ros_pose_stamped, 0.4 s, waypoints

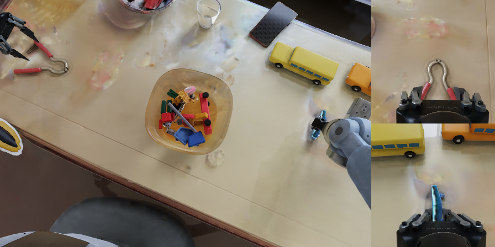R 532 -509 18, 39 -11 -92, -27 -96 0, 20. L 528 379 77, -3 -41 -91, -100 7 0, 63. Camera 205 -155 869, 26 4 -96, 24 -97 2
right_pose: {position: {x: 0.5319, y: -0.5089, z: 0.0183}, orientation: {x: 0.970, y: -0.133, z: 0.204, w: 0.030}}
right_gripper: {position: 0.0200}
left_pose: {position: {x: 0.5277, y: 0.3787, z: 0.0771}, orientation: {x: 0.665, y: -0.717, z: 0.145, w: 0.153}}
left_gripper: {position: 0.0627}

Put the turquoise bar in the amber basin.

right_pose: {position: {x: 0.5326, y: -0.5102, z: 0.0270}, orientation: {x: 0.969, y: -0.136, z: 0.204, w: 0.030}}
right_gripper: {position: 0.0068}
left_gripper: {position: 0.0638}
